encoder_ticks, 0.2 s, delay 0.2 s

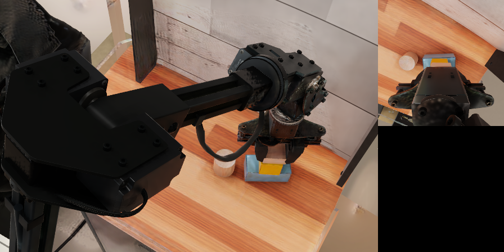R joints -15 22 12 1 56 -44, 334 -103 73, 1 -1 -100, 46 -89 1, 29. Camera 29 -154 631, 43 25 -86, 50 -86 0
1876,2300,2186,2063,2683,1546,29

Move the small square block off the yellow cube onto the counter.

1884,2204,2277,2056,2693,1557,20
